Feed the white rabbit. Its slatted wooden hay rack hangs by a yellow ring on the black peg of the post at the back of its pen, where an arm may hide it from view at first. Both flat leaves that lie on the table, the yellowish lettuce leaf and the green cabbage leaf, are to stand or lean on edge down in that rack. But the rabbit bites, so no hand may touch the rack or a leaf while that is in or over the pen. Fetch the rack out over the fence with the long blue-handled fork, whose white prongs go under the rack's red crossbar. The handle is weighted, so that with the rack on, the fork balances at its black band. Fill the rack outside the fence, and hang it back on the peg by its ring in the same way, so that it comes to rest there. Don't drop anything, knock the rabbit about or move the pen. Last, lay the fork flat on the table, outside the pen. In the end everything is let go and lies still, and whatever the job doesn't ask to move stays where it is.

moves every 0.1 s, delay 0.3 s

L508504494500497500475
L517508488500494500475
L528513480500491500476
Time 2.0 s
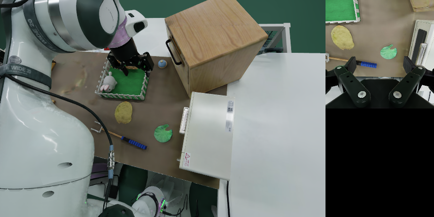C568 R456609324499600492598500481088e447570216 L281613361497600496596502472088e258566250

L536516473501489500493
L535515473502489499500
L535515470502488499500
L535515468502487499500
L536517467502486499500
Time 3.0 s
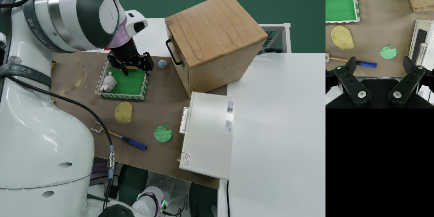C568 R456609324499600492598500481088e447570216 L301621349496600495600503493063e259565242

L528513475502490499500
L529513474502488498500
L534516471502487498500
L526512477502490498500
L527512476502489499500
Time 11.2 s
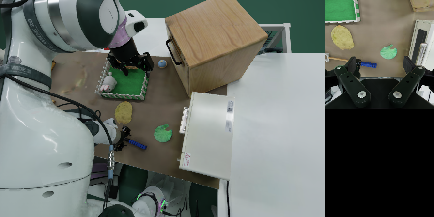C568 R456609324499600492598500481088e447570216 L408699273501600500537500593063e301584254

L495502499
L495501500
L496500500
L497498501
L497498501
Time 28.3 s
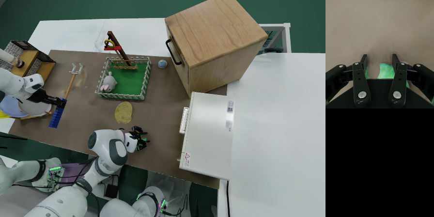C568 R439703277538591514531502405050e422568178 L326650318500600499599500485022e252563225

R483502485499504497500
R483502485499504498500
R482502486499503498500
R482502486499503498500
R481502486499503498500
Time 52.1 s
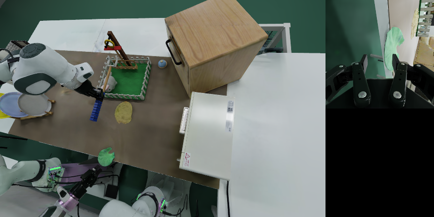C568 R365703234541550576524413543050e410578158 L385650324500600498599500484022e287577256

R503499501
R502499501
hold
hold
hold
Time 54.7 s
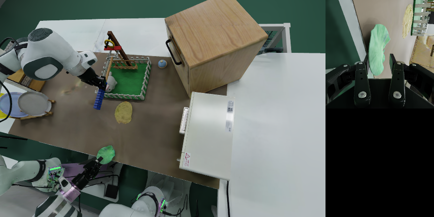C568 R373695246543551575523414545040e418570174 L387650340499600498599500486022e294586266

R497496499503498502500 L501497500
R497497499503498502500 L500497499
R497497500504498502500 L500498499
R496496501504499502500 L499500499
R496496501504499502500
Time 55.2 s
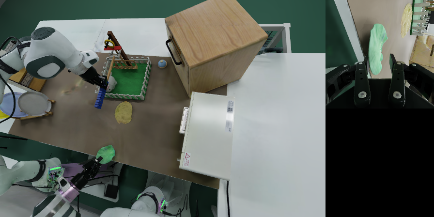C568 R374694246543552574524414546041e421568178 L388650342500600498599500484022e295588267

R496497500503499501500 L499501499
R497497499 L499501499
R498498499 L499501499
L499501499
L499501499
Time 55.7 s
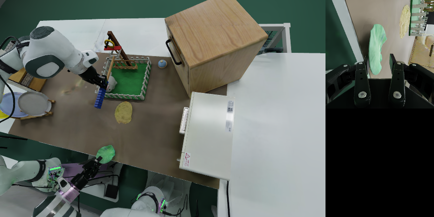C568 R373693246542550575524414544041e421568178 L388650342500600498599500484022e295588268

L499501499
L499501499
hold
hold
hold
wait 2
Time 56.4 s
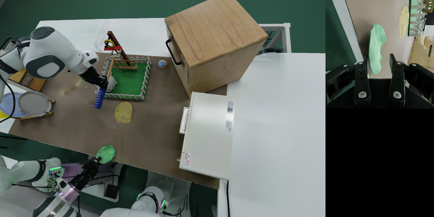C568 R373693246542550576524413543041e421568178 L388650342500600498599500484022e295588268

R499500501500500500460 L499493499
R499500501500500500460 L499486499
R499500501500500500461 L499480499
R500501501499500500476 L499476499
R501494501499500500492 L500475500
R500489500498500501495 L500475501
R499480500 L501477499
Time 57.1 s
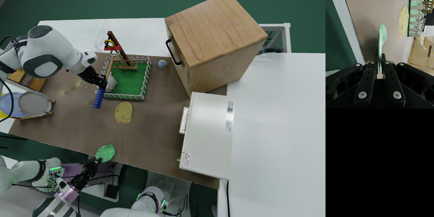C568 R373692246542549577524413543007e422568178 L388648341500600498599500484022e295588267

R497473499499500501500 L501478496499500501490
R490466502501502506496 L500485488
R484461505503504511497 L500490480
R479459507504506515497 L499495474
R477458509503506516497 L496497468
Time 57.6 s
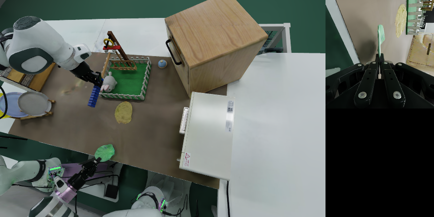C568 R373688247544550575526413543004e424568174 L387640340500600497599500484022e295587267

R473460510503507517497 L494497466
R469461512502507517497 L494497466
R476472508501504513497 L496497475502498498490
R477479508501506513497 L496487478501497498490
R478484509502507515497 L497477479501497498490
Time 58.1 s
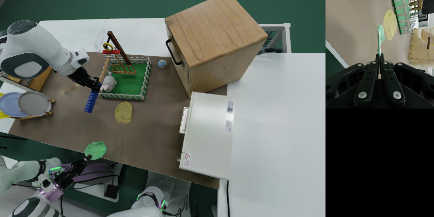C568 R366674250542552574544417534004e428570164 L386638331498600496598501482022e292583263

R474485511502509517497 L499464480501497497490
R470487511502509517497 L499456480500497498490
R474493507500507514497 L499463484499497499490
R471495508500507514497 L497461486499497499490
R468495509500507515497 L495459488499497498490
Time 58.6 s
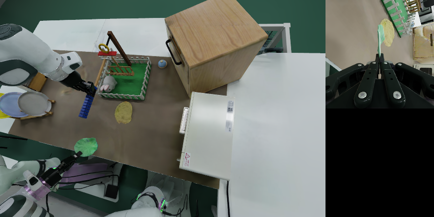C568 R358665255539555573559424526004e427570164 L384632323498600498598501481022e288578257

R472496508500506512497 L497466491499497498490
R469494511501506513497 L489470492499503498490
R466492513502507514497 L481476494498508499490
R464490514502508515497 L469483496498514499490
R464489514502509515497e492496552 L459489499498517499490
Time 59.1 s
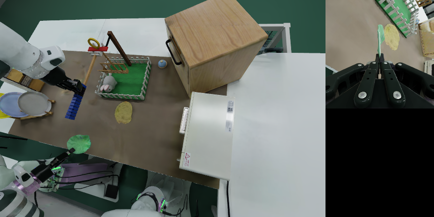C568 R349663259537560571573434518004e423569170 L381619319498600499598501482022e285575254

R470491511501507513497e491499533 L461494499498516498490
R471491511500507513497 L457497498498516498490
R471489511501507513497 L456499498498517497490
R473490509502507511497 L461500499499516497490
R471492508503506511497 L460500501499516496490
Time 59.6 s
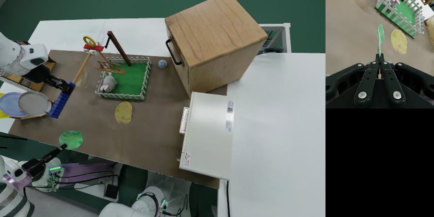C568 R337660264533563571584446509004e419569181 L369614318496600498594503466022e278571250

R469493510504506511497 L458499502500517496490
R471494510505506510497 L462499502500516495490
R472494510505506509497 L461498502500516495490
R473495510505505508497 L459498502500517495490
R475496509505504507497 L463498502500516495490
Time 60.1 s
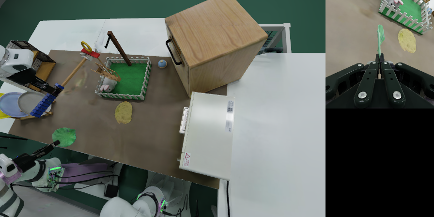C568 R329656268529568567592460501004e414571180 L352614318494600497584504447022e269566242

R481498507504503505497 L462498503499517495490
R486500504503501503497 L461498503499518494490
R489501502 L465498504500516494490
R490502501 L463498504500517494490
R490502501 L462497503500517494490
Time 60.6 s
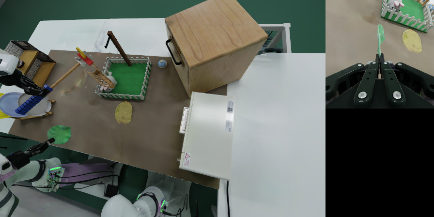C568 R323654271528568568594467494004e408574176 L336614319493600498571503430022e260564234

R490502501 L466497503500516495490
R492501501 L463496505501517495490
R495500501 L461496506501518495490
R497500501 L464496507502517496490
L461496508502517496490
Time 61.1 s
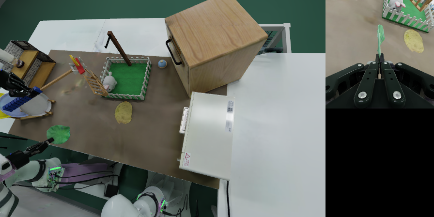C568 R321654271527568569595469493004e407575175 L320615319494600497556501417022e253563227

L459496508503518497490
L462497508503517497490
L460497509503518497490
L458498509503520497490
L466497509503517497490
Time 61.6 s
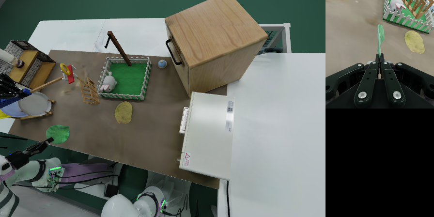C568 R320654272527566570595469492004e405576173 L304615319495600496537498407022e247564221

L468501509503518497490e488503488
L470504509503520497490e488504488
L468513509503517498490
L466521510502513498490
L473519509502508498490
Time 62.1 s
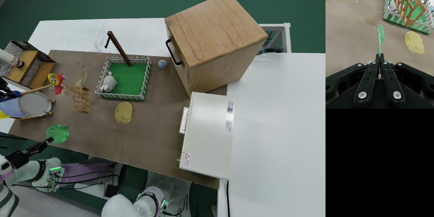C568 R320654272527566570595469493004e405576173 L290616320496600497515498401022e241565215

L478525508503507498490
L482530508503506498490
L487525508503505498490
L489525508503505498490
L490522508503505498490
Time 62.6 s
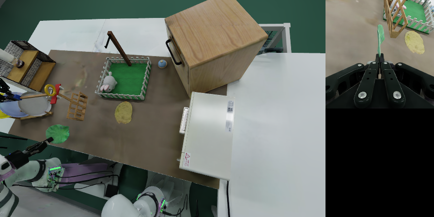C568 R320654272527567570595469493004e405576173 L279625320496600497502497400022e238566211

L491520509504505498490
L492516508503504498490
L493512508503503498490
L494508509503503498490
L495505510504502498490
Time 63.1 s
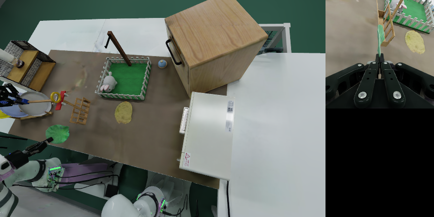C568 R320654272526567569595469494004e405575173 L275636320496600497497497400022e236567209

L496503510504502498490
L496503509503502498490
L496502509503502499490
L496502510503502499490
L497499510503502499490
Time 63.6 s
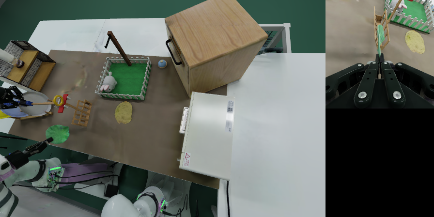C568 R320654272526567569595469494004e405575173 L273642320496600497495497400022e236567209

L497497510503501498490
L498494510503501498490
L498493510503501498490
L498492510503501498490
L499493510503501498490
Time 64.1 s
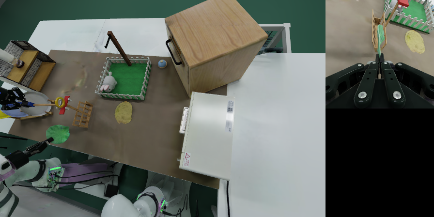C568 R320654272527567569595469494004e405575173 L272645320496600497493497400022e235567208

L499493509
L500494506
L501496504
L502497503
L503498502
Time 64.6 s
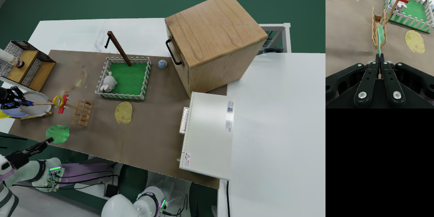C568 R320654271527567569595469494004e405575173 L271644322497600500493499400022e235568208

L502499501
hold
hold
hold
hold
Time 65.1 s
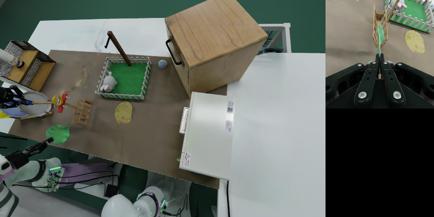C568 R320654271527567569595469494004e405575173 L272643322498600501492500400022e234568208

hold
hold
hold
hold
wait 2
R503500510
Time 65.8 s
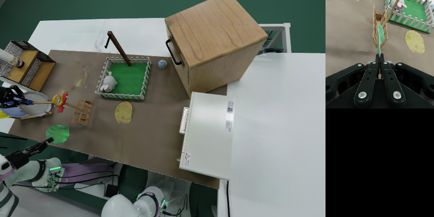C568 R320654272527567569595469494004e405575173 L272643323498600500492500400022e234567209

R504500520
R506503531
R505506538
R503510543
R501513543
R499515541
R498516538
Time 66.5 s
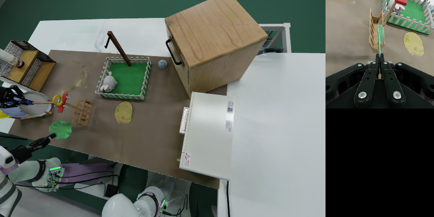C568 R323654279528567569595470492004e404576175 L272643323498600500492500400022e234567209

R497515536
R496514534
R494512533
R493511533
R492510532
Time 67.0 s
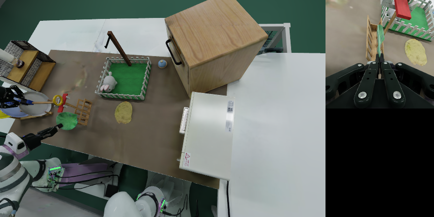C568 R327658292527567569595469492004e400577179 L272643322497600500492500400022e234567209

R492511531
R492513528
R492515526
R493516523
R493516521
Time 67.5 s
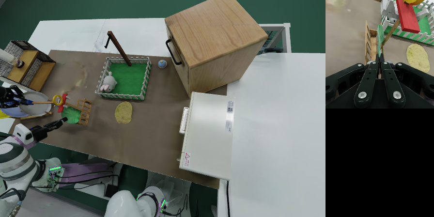C568 R328661302528567569595469492004e396580182 L272643322497600500492500400022e234567209

R492515520
R492514518
R492512517
R491509514
R491509513e485513502
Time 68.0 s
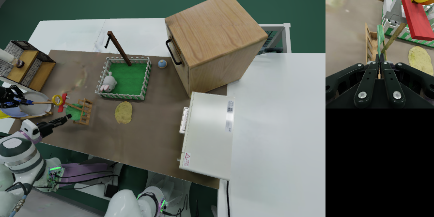C568 R330665308528566569595469492004e392583183 L272643322497600500492500400022e234567209

R491509513e485513503
R491510514
R492509516
R492507514
R492506512
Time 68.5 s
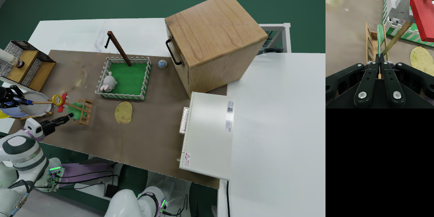C568 R330667310528567569595469492004e390584184 L272643322498600500492500400022e234567209

R491505510
R491504509
R491504509
R491504509
R492504508
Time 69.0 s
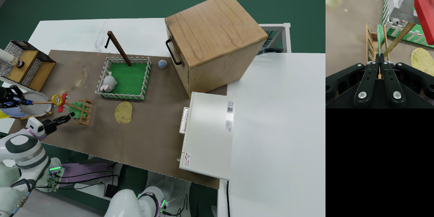C568 R330668311528566569594468492004e388586184 L272643322497600500492500400022e234567209

R494503505
R496502503
R498500500
hold
R500498499
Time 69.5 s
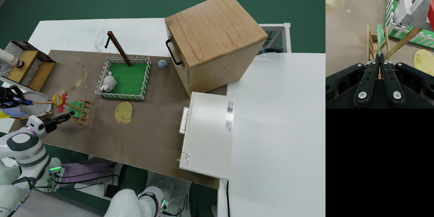C568 R328670313527567569595469493004e387587185 L272643322497600500492500400022e234567209

R501499499
R502499498
R502499498
R502499498
R502499498
R502499498
R502499498
R502499498499500501540
R502500498499500501540
R502500498499500500540
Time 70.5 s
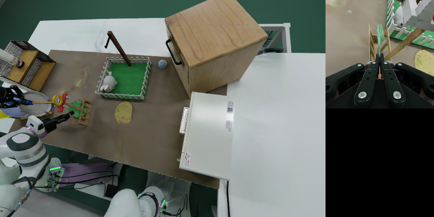C568 R327670314527567570595469494004e386588185 L272643322497600500492500400022e234567209

R502501499500500500540
R502502499500500500531
R502502499500500499519
R501501499500500500507
hold
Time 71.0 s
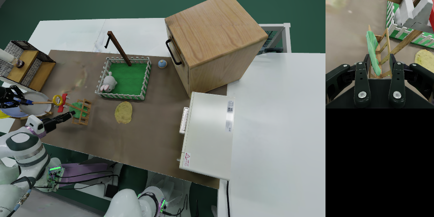C568 R328669314526567569595470494047e387587185 L272643322497600500492500400022e234567209

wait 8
R497493494
R494486486
R491479476
R491475467
R492475460
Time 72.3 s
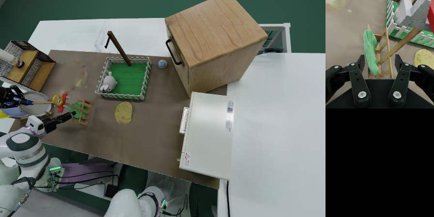C568 R327669313526567569595470494060e387587185 L272643322497600500492500400022e234567209

R493477456
R495480456501503499500
R500482456501503499500
R504482456501503499500
R506482456501503499500e523487483
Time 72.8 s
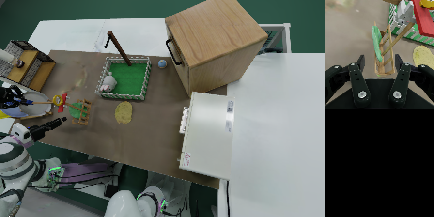C568 R322661300524568569595470497060e392583179 L272643322497600500492500400022e234567209

R521485463501503499500e532482488
R535489471501504499500
R545493477501504500500
R551498483500503500500
R553502487
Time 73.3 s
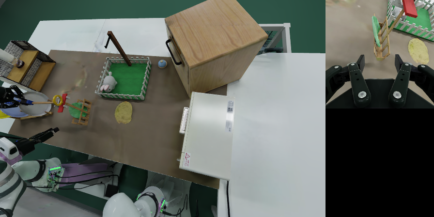C568 R322654285524567570595469497060e401578173 L272643322497600500492500400022e234567209

R553505489
R537504493
R534500499
R535496504504501501500
R543493508505501501500
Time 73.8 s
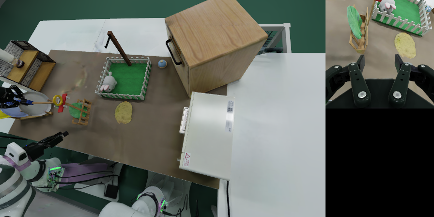C568 R341654279526569568595468495060e417571171 L272643322497600500492500400022e234567209

R534489507505500500500
R531488507505507502500
R529488507505514505500
R531489511504520507500
R535491515504525508500
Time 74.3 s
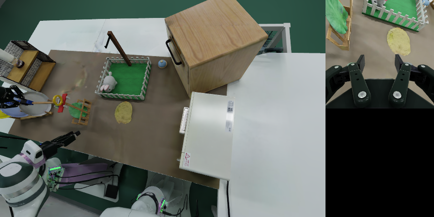C568 R353658281527570566595469494060e423570168 L272643322497600500492500400022e234568209

R539493521504528508500
R540494524504529508500
R539496526503529508500
R537498527502529508500
R534499527502529509500
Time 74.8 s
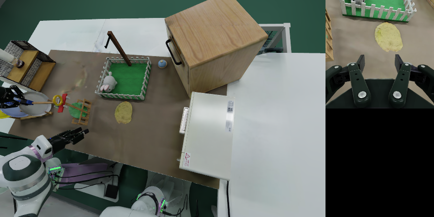C568 R366660285535572560593477473060e422570167 L272643322497600500492500400022e234568209

R533499527501529509500
R532499527501529509500
R532499527501529509500
R531500528501529509500
R531500528501529509500
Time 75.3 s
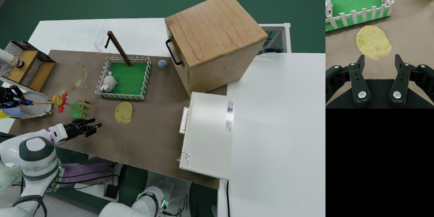C568 R382663295545576547582486444060e420569175 L272643322497600500492500400022e234568209

R531499529501529509500
R532498530501529509500
R533498531501529509500
R533498532501528509500
R529499530501528509500
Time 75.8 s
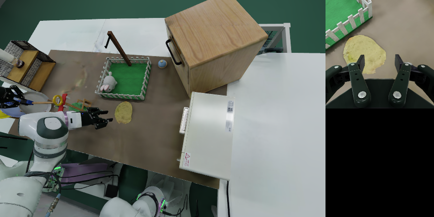C568 R396667305549582530560494420060e423568190 L272643322497600500492500400022e234568209

R526499528501528509500
R524504525501527508500
R524508525501525507500
R524517521501520505500
R522524518501514503500e522513532
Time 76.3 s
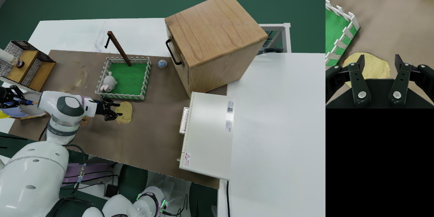C568 R408671314547587514533498406060e435569209 L272643322497600500492500400022e234568209

R519529515501511501500e517513528
R514531513503509500500
R510530512504508500500
R508528511504507500500
R507516510505505500500
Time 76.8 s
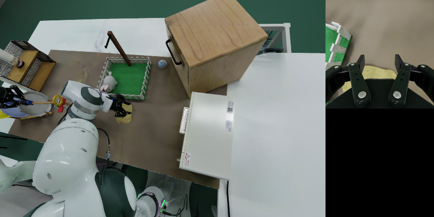C568 R417683318542590503515496401060e446573223 L272643322497600500492500400022e234568209

R506512510505504500500
R506508510505504499500
R506506510505504498500
R505504510505504498500
R505502510505503498500
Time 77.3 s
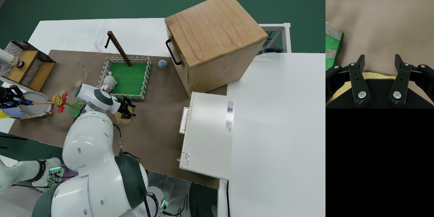C568 R419696318541591500511495401060e450578230 L272643322497600500492500400022e234568209

R505500510506503498500
R505498511506503499500
R506498510506503499500
R506497510505503498500
R506498510505503498500
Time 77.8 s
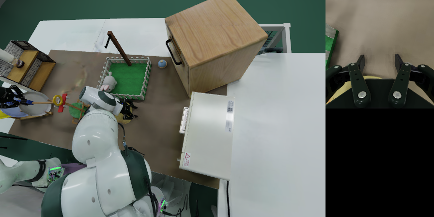C568 R419702318541591500510495401060e452580233 L272643322497600500492500400022e234568209

R506497509505503498500
R506497509504503499500
R505497508504503499500
R505497508504503499500
R505497508504503499500
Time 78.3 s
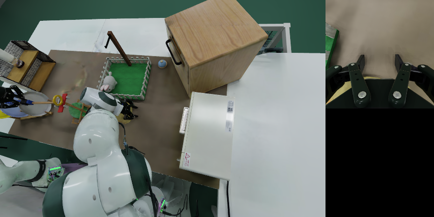C568 R420703319542591501511497401060e452580234 L272643322497600500492500400022e234568209

R505497508504503499500
R505497507503503500500
R504497506503502500500
R504497505
R503497504
R502496502
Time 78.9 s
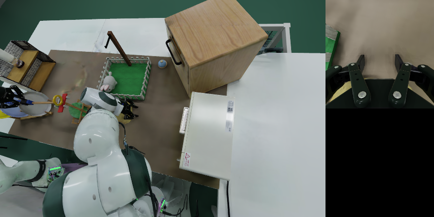C568 R420703320542591502509499400060e452581234 L272643322497600500492500400022e234568209

R501496501
R500496501
R500496501
R500496501
R500496501
R500496501
R500496500
R500497500
R500497499
R500498499
